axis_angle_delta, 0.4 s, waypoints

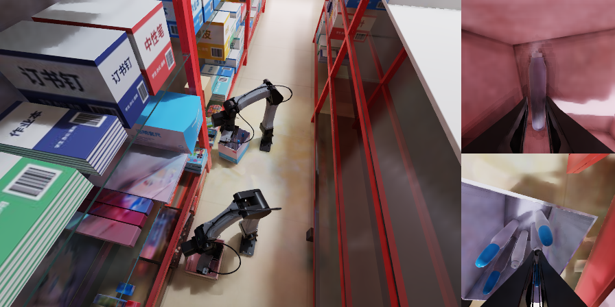R 226 -174 133, 4 0 -100, 100 -2 4, 8. L 142 468 29, -19 14 -97, 98 -7 -20, 29. Camera 20 654 1130, 14 -58 -80, -97 -23 0

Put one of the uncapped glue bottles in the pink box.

right position: -0.1 0.1 0.7; rotation: -0.25 0.97 0.00 2.3; gripper: 2.8
left position: 1.5 0.8 3.4; rotation: 0.64 -0.77 0.00 3.2; gripper: 2.9
